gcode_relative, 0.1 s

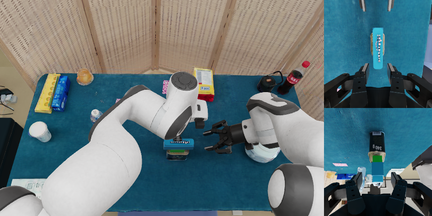R 388 -152 173, -5 82 -57, -100 -6 1, 54. L 378 -14 268, 0 -1 -100, -100 -5 0, 34. Camera 7 41 1109, 49 0 -87, 4 -100 2

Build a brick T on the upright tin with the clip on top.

M2
